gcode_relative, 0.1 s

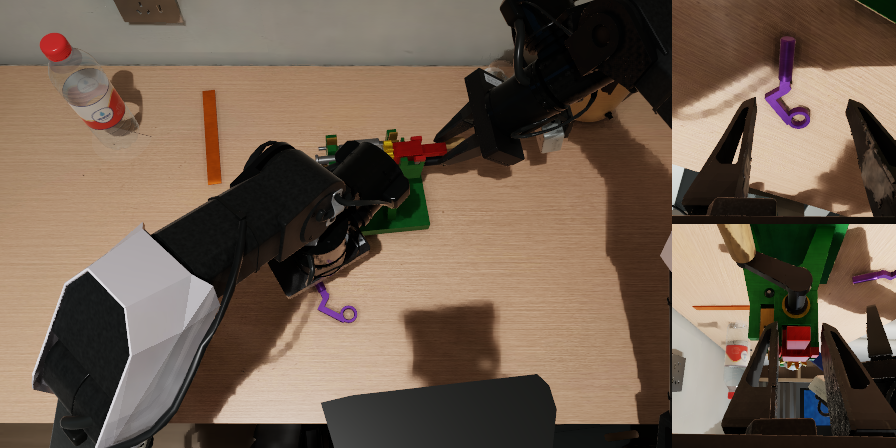R 396 -113 146, 2 59 -80, -100 2 -1, 25. L 283 53 77, 9 -1 -100, 41 -91 5, 55. Camera 100 56 683, 37 -4 -93, -12 -99 0

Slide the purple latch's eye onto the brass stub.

T1 G91 G1 X0.0 Y0.0 Z-0.4 A0.0 B0.0 C0.0 S25.9
T2 G91 G1 X-1.1 Y0.8 Z-2.6 A0.3 B0.7 C-0.6 S57.0
